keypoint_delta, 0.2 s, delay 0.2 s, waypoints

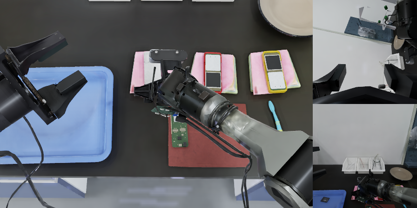R 20 764 340, -7 92 38, -100 -7 -1, 60. L -135 434 243, 76 2 65, 13 98 -18, 71. Camera 854, -1 93 38, 100 1 0

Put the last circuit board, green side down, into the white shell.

R521511465501502499492499498 L499501500502504498501495500
